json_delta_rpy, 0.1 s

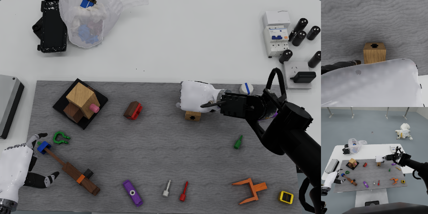R 502 -90 83, -1 1 -100, 14 99 1, 58, tips -57 103 188, -61 180 203, -63 120 151, -83 124 141, -103 129 132. L 327 286 168, 44 -64 -63, 90 28 33, 91, tips 33 89 185, 33 209 191, 43 127 147, 64 131 139, 85 135 132. Camera 150 3 977, 36 1 -93, 2 -100 0

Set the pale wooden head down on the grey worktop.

{"right": {"position": {"x": 0.6, "y": 0.0, "z": -1.6}, "grip": 0.62}}
